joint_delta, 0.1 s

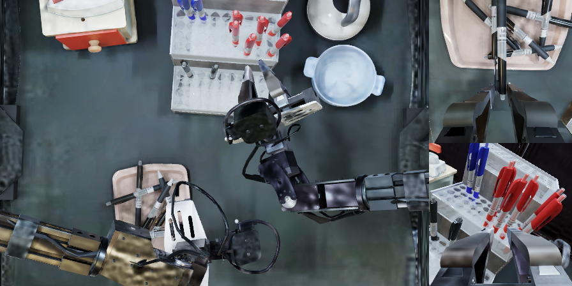R joints 10 11 28 -83 77 104, 132 -69 189, 93 26 -24, 34 -85 40, 16. L joints -19 22 -4 5 70 -32, -141 39 97, 7 -5 -100, 98 17 6, 13. Camera 1 1 852, 2 -1 -100, 1 -100 1

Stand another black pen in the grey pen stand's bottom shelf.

R511490484528497414499 L493419553560466451487
